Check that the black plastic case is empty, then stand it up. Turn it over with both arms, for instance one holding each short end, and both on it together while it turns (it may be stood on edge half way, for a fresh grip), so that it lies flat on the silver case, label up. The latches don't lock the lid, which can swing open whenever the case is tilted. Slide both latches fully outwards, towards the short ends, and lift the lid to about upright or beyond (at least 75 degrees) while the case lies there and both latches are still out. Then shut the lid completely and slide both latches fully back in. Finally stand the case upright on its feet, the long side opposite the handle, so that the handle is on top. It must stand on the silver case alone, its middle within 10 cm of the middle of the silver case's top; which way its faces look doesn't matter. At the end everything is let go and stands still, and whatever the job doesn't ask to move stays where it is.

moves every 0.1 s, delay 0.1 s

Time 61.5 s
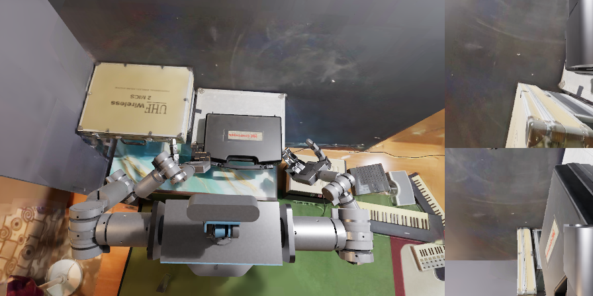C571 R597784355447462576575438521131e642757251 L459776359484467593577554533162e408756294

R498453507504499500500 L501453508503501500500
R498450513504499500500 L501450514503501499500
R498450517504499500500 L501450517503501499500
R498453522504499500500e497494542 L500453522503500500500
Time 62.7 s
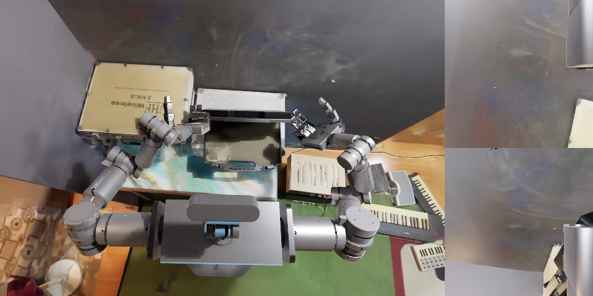C571 R597737385446453570575435513131e642743292 L460730389484457589578550538162e419730315

R499494513 L501494513
R499494513 L501494512
R499494513501500500500e492497509 L501494512501500500500
R499494512e491498509 L501494513
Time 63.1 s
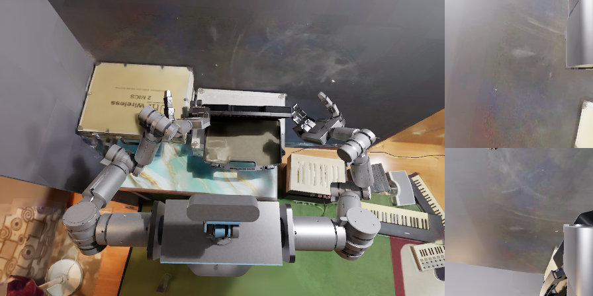C571 R597735390446452569575435513131e640740296 L460728394485456589578550538162e419727316

R498496507 L500496508
R498497508501499501500 L500498508
R499497512 L501498512501500500500
R500498514501500500500 L501498513
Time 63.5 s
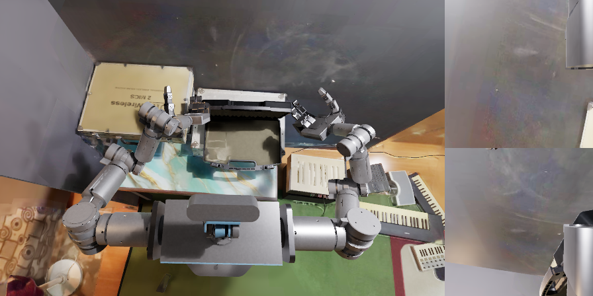C571 R597733395446451568575435513131e638739299 L460726399484455588578550539162e420725317

R499498514 L501498514501501500500
R499498513 L501498513
R499498513501500500500 L501498513
R499498512 L501498512501500500500e507498499
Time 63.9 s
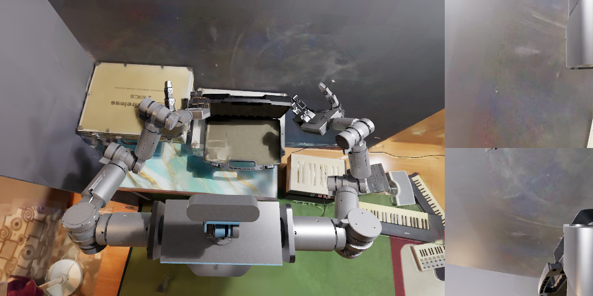C571 R597732400446450568575435512131e636737302 L460726404485455588578549539162e420723317

R499499508 L501499508e506501498
R499500508 L501501507
R499500509501500500500e492501504 L501500509
R499501508e492501504 L501500508
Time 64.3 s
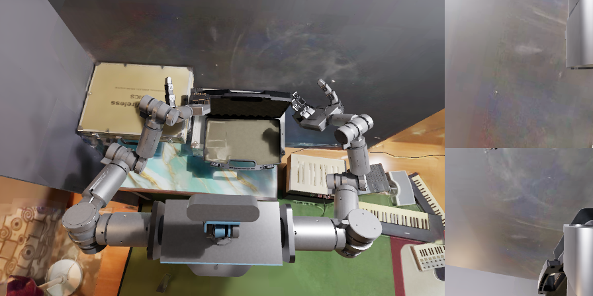C571 R597732405446450568575435511131e635735304 L460726409485454587578549539162e422722317

R498501507 L501500507501500500500
R499500507501499500500 L501500507
R499500506 L501501506
R500501505 L501500505
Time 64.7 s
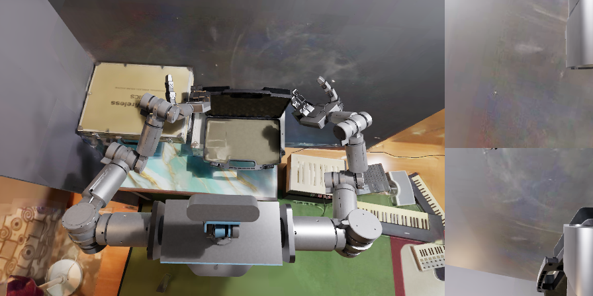C571 R597732408446449567575435511131e633735305 L460726412485453587578548540162e423721317

R499500505 L501500505
R499500504 L501500505
R499500504 L501500504
R499500504 L501500503e505502498
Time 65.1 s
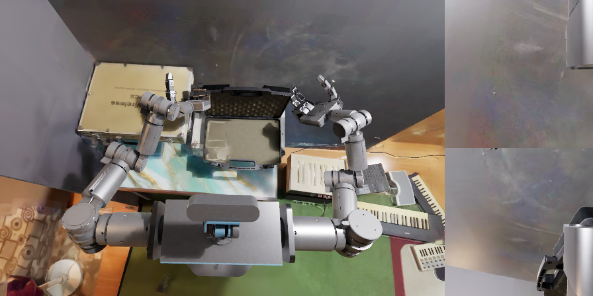C571 R597732410446449567575435511131e632734306 L460726414485453587578548540162e423719318

R499500503 L501500503e505503497
R499500502 L502500503
R499500502e494502501 L502500502501501500500
R499500502e494503501 L501499502
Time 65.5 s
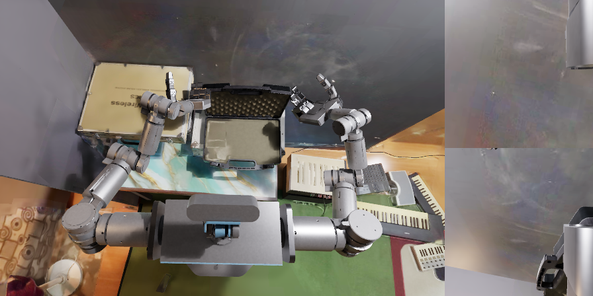C571 R597733411446449567575435511131e632733307 L460726415484453587578548540162e425719317

R498500502 L501500503
R499500503501500500500 L501500503
R499500502 L501499502
R498500502 L501499502
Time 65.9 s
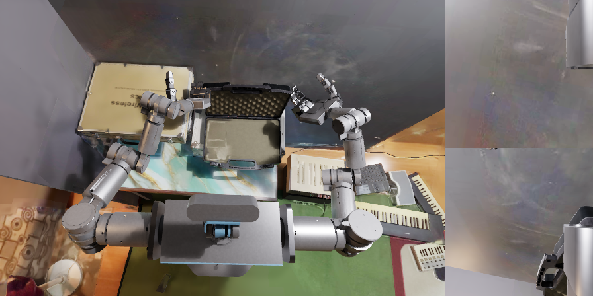C571 R597733412446448566575435510131e630733307 L460727416485452587578548540162e424719317

R499500502 L501500502
R499500502 L501500502
R499500502 L501499502
R499500502 L501499502
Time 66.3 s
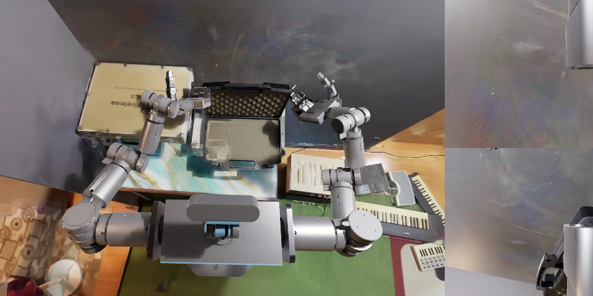C571 R597733413446448566575435510131e630733308 L460727417485453587578548540162e425719317

R499500502 L501500502
hold
hold
hold
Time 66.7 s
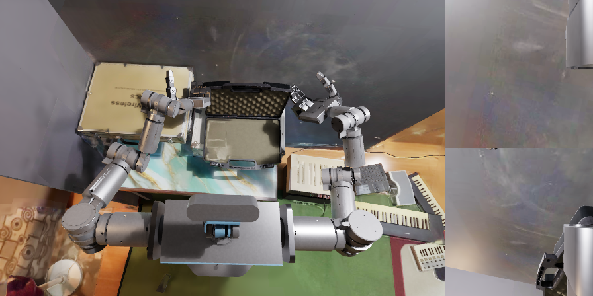C571 R597733414446448566575435510131e630733308 L460727418485452587578548540162e425718317

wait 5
R499500494 L502499494
R499500488 L502498488
R499500486 L502497486
R499501487499499500500 L502499487
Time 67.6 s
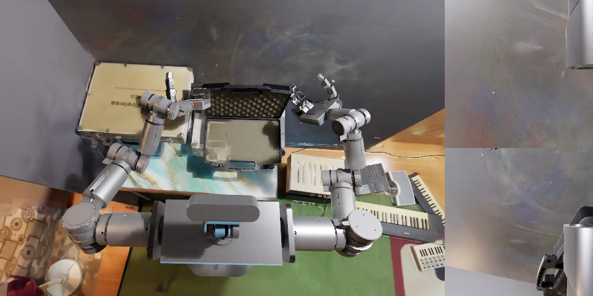C571 R597733411446448567575435510131e631734307 L460726415484453587578548540162e424720317

R499501486 L502499486
R499500486 L502499486499501499500
R498500489 L502498490
R498501490 L502499490
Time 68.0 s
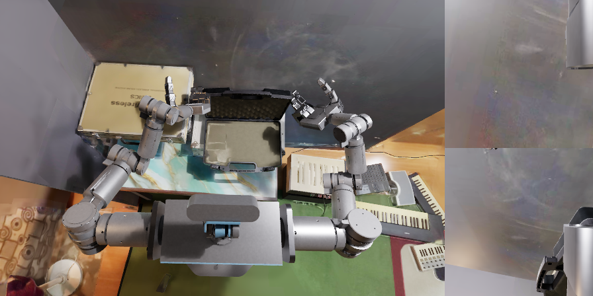C571 R597733405446449567575435511131e632737304 L460726409484454587578548540162e423723316

R499503488499500500500 L502501488
R499503486 L502502486
R499502486499499500500 L502501486499500500500
R499503486 L502501486
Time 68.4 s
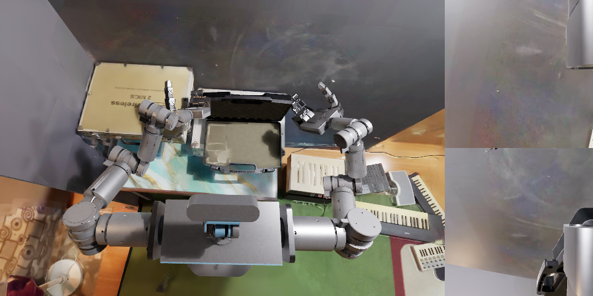C571 R597733400446449568575435511130e633740302 L460726404484454587578548540162e423726315

R499503486e497508495 L501501486
R499503488e496507496 L501501489
R498503489499500500500 L501502490499501501500
R499505488 L502504488
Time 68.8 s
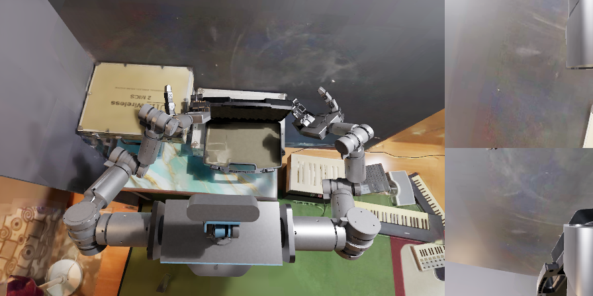C571 R597735395446450568575435511130e633743299 L460726398484455588578548539162e423728314

R499505487499499500500 L502504487
R499506487 L501504487e493504500
R499505487 L501504487e493503501
R499506487499500500500 L501504487499501500500
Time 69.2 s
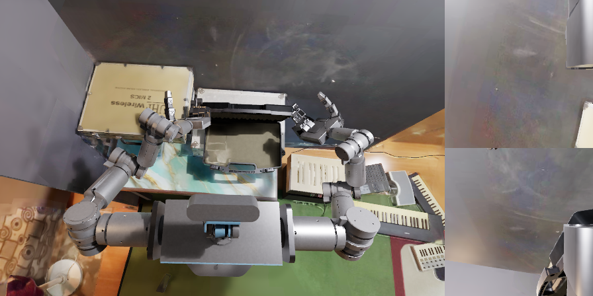C571 R597737390446451568575435513130e634745296 L460729393484455588578549539162e421730314

R499505489 L501504489
R499505490499499500500 L501505490
R500507489 L502506489
R500508489 L502506488
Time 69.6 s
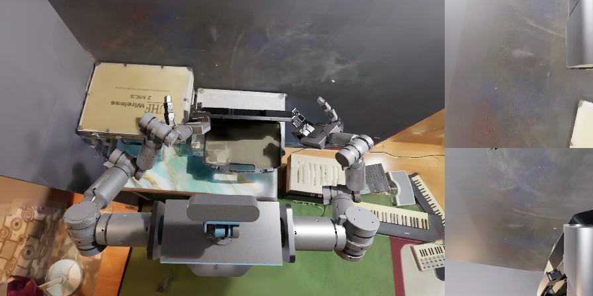C571 R596739385446451569575436514130e634748293 L460730388484456588578549538161e420732313

R499509488498500500500 L501507488499501500500
R499508488 L501507488e495503500
R499507488 L501507488e495502500
R500507490 L501505490499500501500
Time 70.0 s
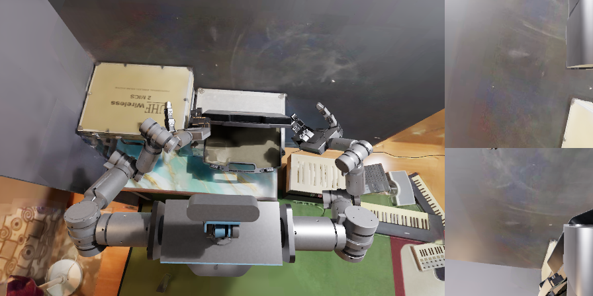C571 R596742380446453570575436515130e635751289 L460733383484457589579549538161e419735312

R500508491 L502506491
R499509490499500500500 L502508490
R499510490 L501509490
R500509491499499500500 L501510490
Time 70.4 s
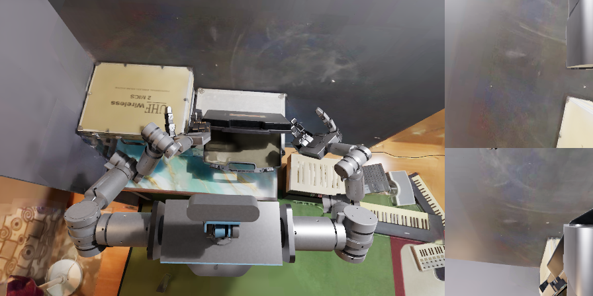C571 R596746376446453570575436515130e635753285 L460736378484458589578550538161e418736311

R500510490 L501510489499501500500
R500510490499500500500 L501509489
R499509491e496506493 L501507492
R499509492499500500500 L501509492
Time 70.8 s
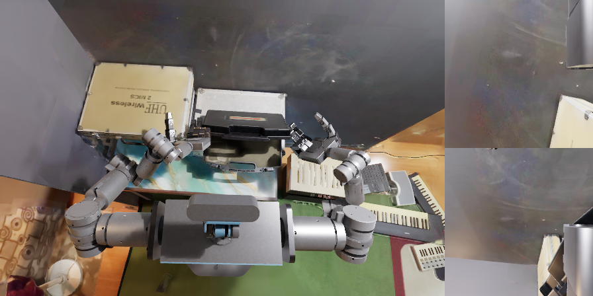C571 R596750372446454571575436516130e635756280 L460740374484459590578550537162e417740309

R499510492 L501511492499500500500
R500511492 L501511491
R500512492499500500500 L501511491
R499512492 L501511492499501500500
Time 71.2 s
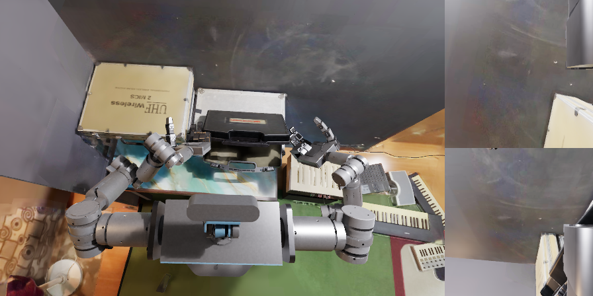C571 R596754369446455571575436517130e634758276 L460745370484459590578551536162e416742307

R499511492498499500500 L501511492e495504498
R499510493 L501509492
R499510494 L501510493
R500512494 L501512494499500500500
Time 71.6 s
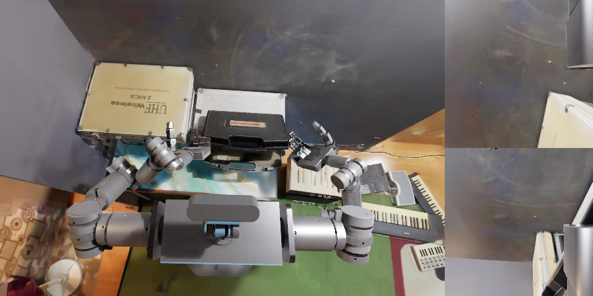C571 R596759366446457572575436518130e634760271 L460749367484460590578551536162e415745305

R500513494499500500500 L501513494
R499512494 L501512494
R499513494 L501513493499501500500
R500513494499500500500 L501512493
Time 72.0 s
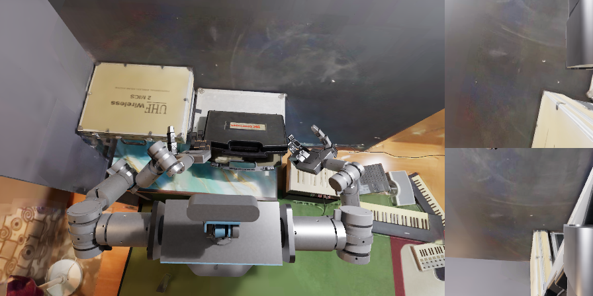C571 R597764363446457572575436518131e633761266 L460755365484461591578551535162e413748303

R499512494e494504492 L501511494
R499511496499500500500e494504493 L501512495
R499512496 L501513496499500500500
R499513496499499500500 L501513496
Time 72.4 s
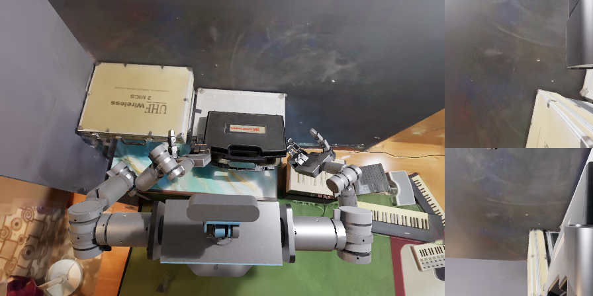C571 R597769361446458573575437519131e632763262 L460760362484462591578552535162e411751300

R500513497 L501513496
R500513497499500500500 L501514496499501500500
R499513496 L501514496
R499513496499500500500 L501513496
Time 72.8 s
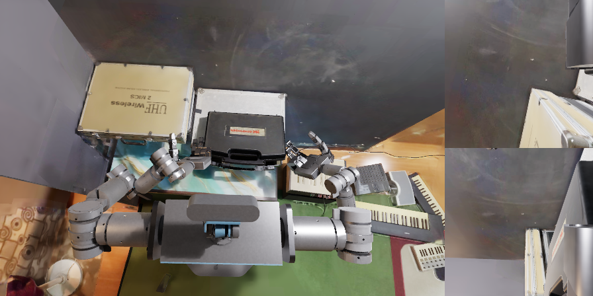C571 R597775360446459573575437520131e631764258 L461766360485463592578552534162e410753297

R499513497 L501513497499500501500
R499513498499499500500 L501513498
R500513499498500500500 L501513498
R500513499 L501514498499500500500
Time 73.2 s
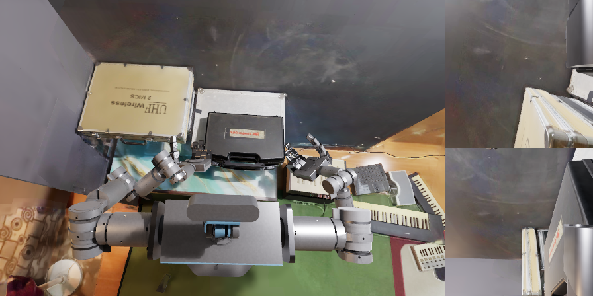C571 R597781359446461574575437521131e630764255 L461772359485464592578553534162e408755295

R499513498 L501514498
R499513498 L501514498
R499509499 L501509499
R505503500 L496503499
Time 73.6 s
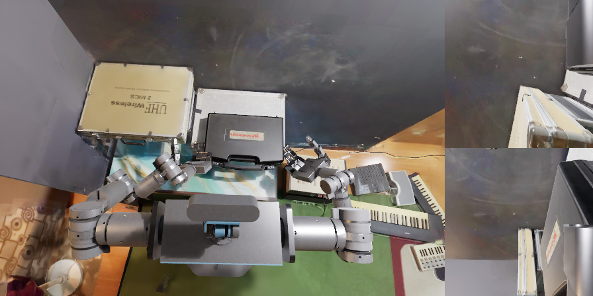C571 R597785359446461575575437521131e629764253 L461777359485465592578553533162e407757293

R511500500 L493500500
R514500500 L492500500
R514499500 L491500500
R515499500 L491500500
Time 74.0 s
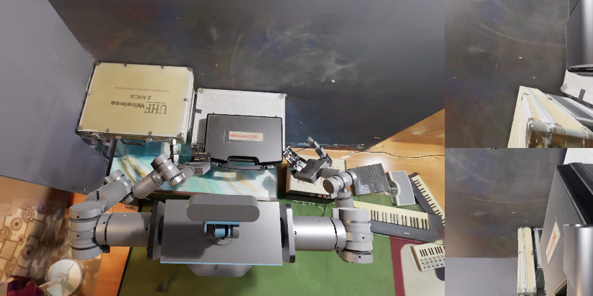C571 R600786358445461573575437523131e631764253 L459777358486465592579553532162e405757293

R511500500 L494500501
R505504496499501499493 L497505498499502501490
R502508493498501497493e494502493 L499510494498503503490
R501511491498501496500e493503491 L499512493498503503500
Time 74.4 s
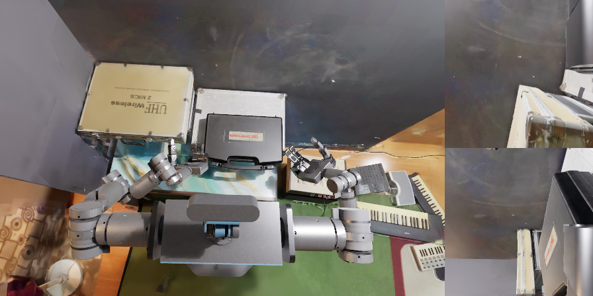C571 R604787357445462574574436522127e632763251 L457778358487465593579554531155e402758293

R501510491499502497500 L500512493499504503500
R502510490499502497500 L499511493499504504500
R501508492 L500508495499503503500
R499508493499501498493 L501509495499503502489
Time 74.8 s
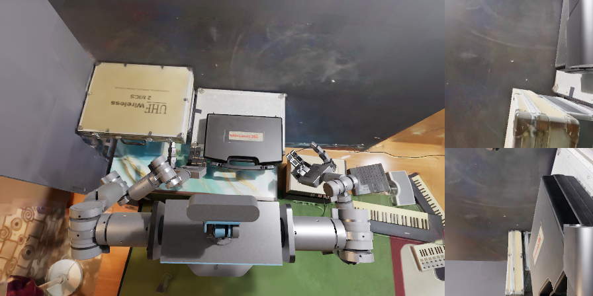C571 R605791353445466576571433522125e630764247 L457783355494466594577558526153e400758291

R498510493499502497493 L501511493498503503489
R497511492499502497500 L500512492498503503500
R498512491499502497500 L501512493499504503500
R497512491499502497500 L501513492499504503500
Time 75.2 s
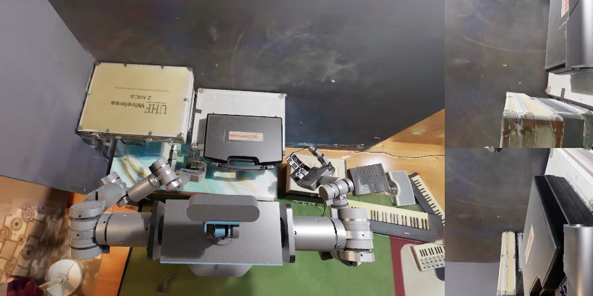C571 R604795350446470578569430521119e628764244 L457787352500468595576562520143e399759290

R498508494 L501508495499502502500
R497507494499501498493 L501507495498503502489
R497509493499502496493 L502510494498504503489
R495511492499501497500 L502512493499504503500
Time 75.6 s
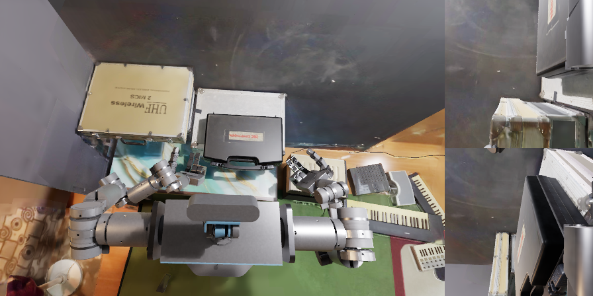C571 R604799347447473580566428520114e625764240 L458791350506470595575565515134e397760289

R495511492499501498500 L503511493499504503500
R496511492499502497500 L503512493498504503500
R497507495 L502507496
R494506495499501499493 L502506496499502502489
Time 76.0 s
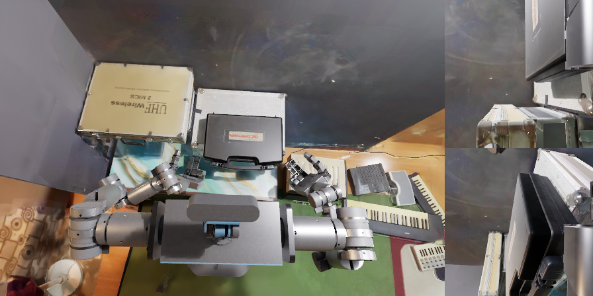C571 R602803344447476581563425519113e622764236 L459796347513473595572568510132e397760288

R492507494499502498493 L504509495499503503489
R491508493499502498500 L504511494499504503500
R491509492499502498500 L504511494498504503500
R491509492499501498500 L504511494498504502500
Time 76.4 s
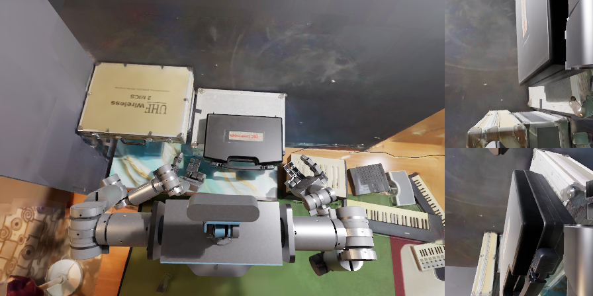C571 R599806342449479583562423518107e618764234 L460800345519475595570571505122e397760288

R494505495 L503507496
R493505495499501499493 L504507496499502502489
R491506494499502498493 L507508496499503502489
R488507493499502498500 L509508496499504502500
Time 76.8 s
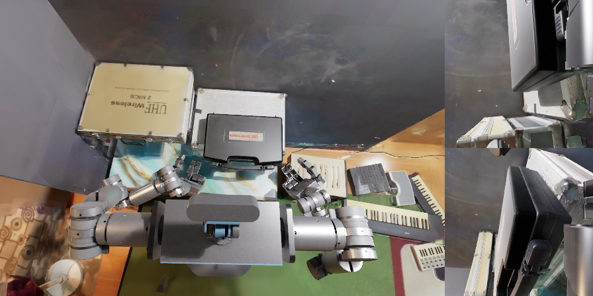C571 R595809339450481585560422518101e614764231 L462804343524477594568574500112e398761287

R489507492499502498500 L509509496499504502500
R489507492499501498500 L509509496499504502500
R491505494 L506507497499503502500
R491504495499501499493 L508506497499503501489
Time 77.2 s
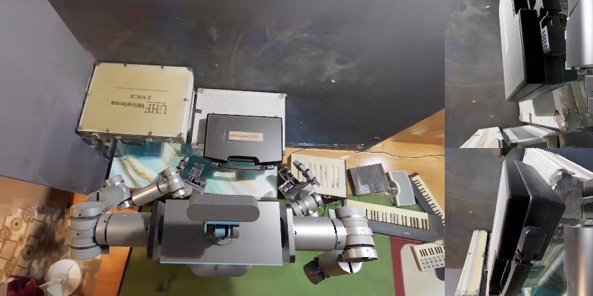C571 R591811336451484586558420518101e610763229 L465808341530479593566575496112e400761287

R490505494499502498493 L510507497499504501489
R487506493500502498500 L511507497499504501500
R487506493500502498500 L511507497499504502500
R488506492499501498500 L511507497499504502500
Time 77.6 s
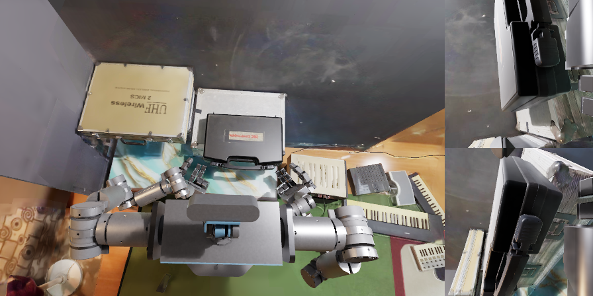C571 R587813334454485587556419516095e606763228 L470810340535481592564577491102e402761286

R490505494499501499500 L509506498499503501500
R490504495499502499493 L510505498499503501489
R489504495499502498493 L512506497499503501489e509501495
R488504495 L512506496499503501500e509501494
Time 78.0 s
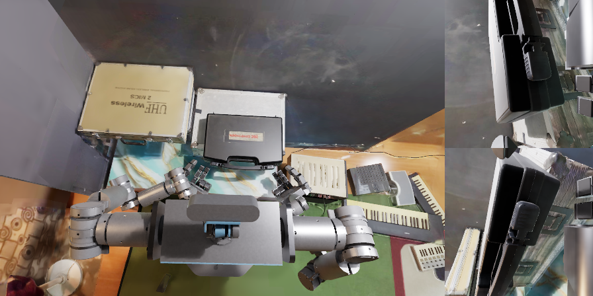C571 R583815332456487589555418516090e602762226 L474813339541483590561578487094e405760286

R488504494500501499500 L511506496499504501500
R489504494500501498500 L512506496499504501500
R488505494499501498500e501501502 L512506496499503502500
R492503496e505502504 L508503498
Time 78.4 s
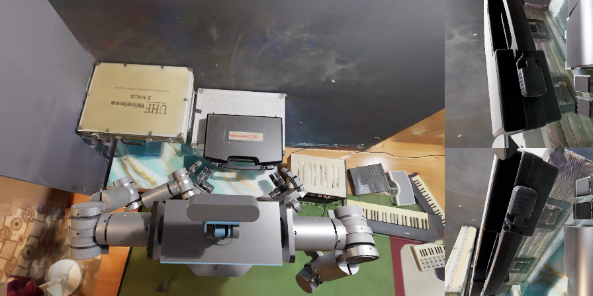C571 R578817329457489590553417515089e599761225 L479816337546486588559579482092e408760285

R493502498500500498493 L508503497500502500489
R492503499500501498493 L511504495500503501489
R490503498 L512504493499504501500
R491502498500501499500 L511504494499503501500
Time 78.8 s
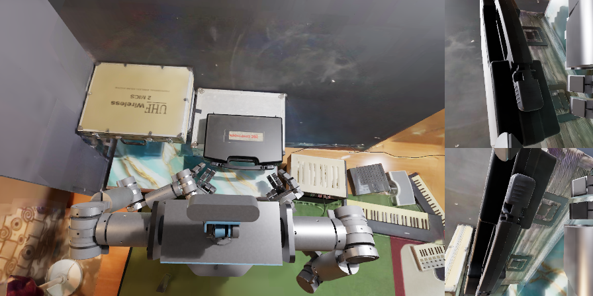C571 R575819328458491590551415515083e598761227 L483817335549487586557580480082e412760284

R492502498e502502506 L510504495499502501500
R492502498500501499500e505503507 L510503495499503500500
R494502499 L508503496
R494502499 L507502497500502501500
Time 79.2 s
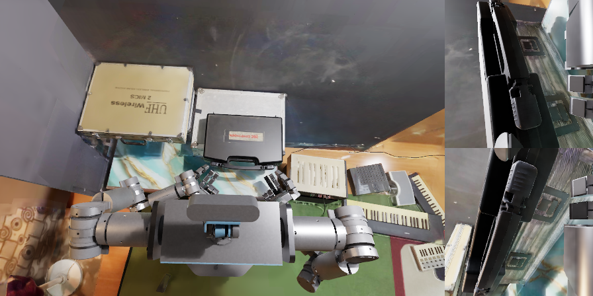C571 R571819327459491591550415514083e598762228 L487819333553488584556580476082e415759284

R495501499500500499500 L507502496
R495501499 L506502496499502500500
R495501499500501499500e503503506 L505502497
R497501499e505503507 L503501499
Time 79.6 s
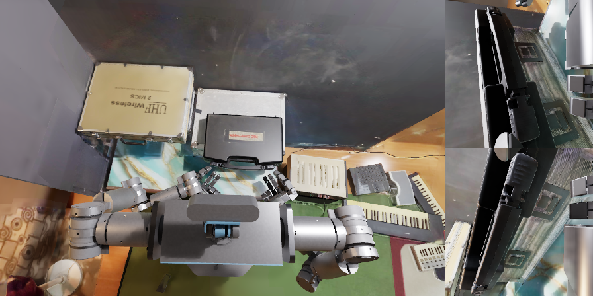C571 R569820327460492591549414514083e597762229 L490820331555489583554580474082e417759283

R493494507 L508494506
R487487513 L514488512
R490491510 L510491509
R497497503e502502505 L502497502
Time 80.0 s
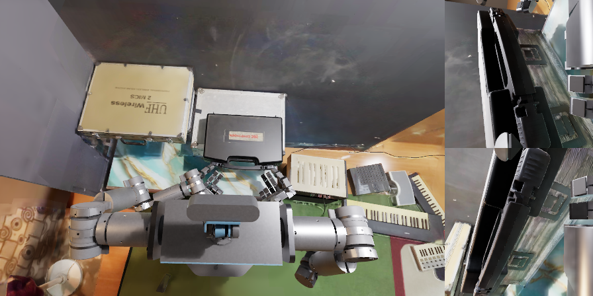C571 R565816331460491591549414513083e595763233 L495817334556489582555579474082e420757284

hold
hold
hold
hold
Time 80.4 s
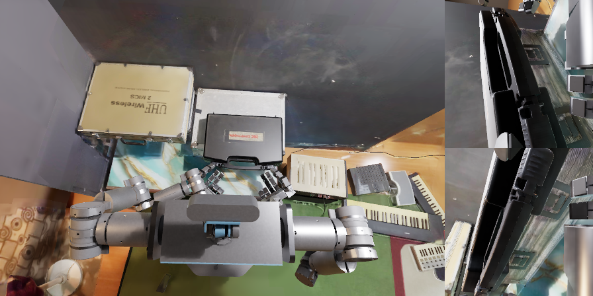C571 R565817330460493591548414514083e596764234 L495817334556489582554580474082e421757285

R500499504500500500483 L501500504500500501483
R500499508499500500483 L501499507500501501483
R500499508499500500495 L500499507500501501495
R499499507500500500480 L501499506500500500480
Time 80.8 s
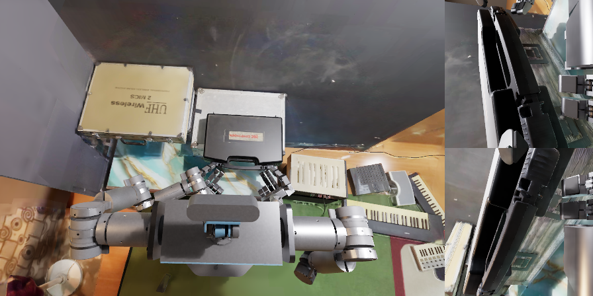C571 R565816332460492591549414514066e595764236 L495817335557490582553580473066e421756285

R499499506500500500480e507504512 L502499506500500500480
R499499506500500500494e508504513 L501500506500500500494
R500500506 L501500505
R500500504 L501499504
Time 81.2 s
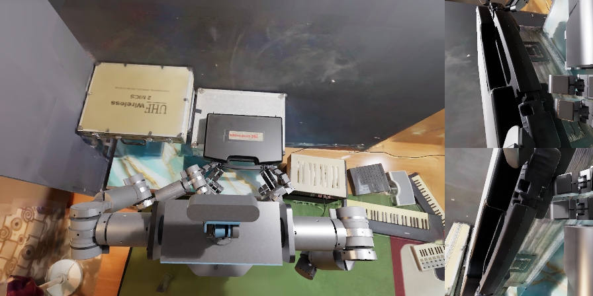C571 R565817334460493591548414515047e596765240 L495817338557491582553581473046e422755286

R500500502500500500477 L501499502500500500476
R499499502500500500477 L501500501500500500476
R498499501500500500490e505502506 L502500500500500500491
R497500500e506502506 L503499500
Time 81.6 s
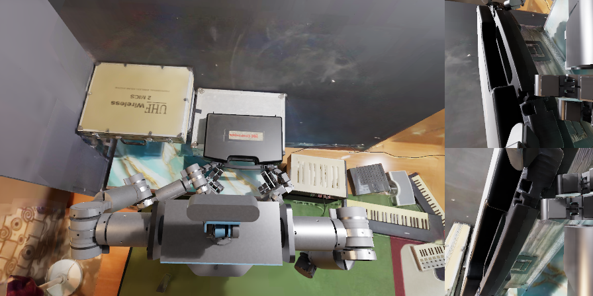C571 R565817335460493592549414515027e597766241 L495817339557490582553581473025e423755287

R497500500 L504499500
R497500499 L504500499
R497500499 L503499499
R497500500 L503499499
